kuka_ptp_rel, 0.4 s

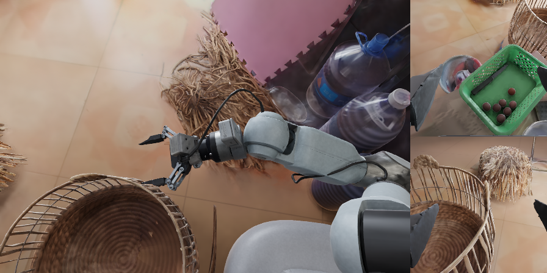R joints -95 63 72 135 39 -34 -25, 422 -337 589, 94 25 -25, 26 -97 0, 92. L joints 143 -32 -138 -90 -50 34 79, 305 574 723, 71 -39 -59, -48 -88 -1, 92. Camera 252 -195 1189, 4 -35 -93, -99 -12 0

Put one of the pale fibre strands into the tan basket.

R: PTP_REL {A1 -2.87, A2 -3.23, A3 -1.41, A4 -6.75, A5 3.72, A6 -0.42, A7 4.21}
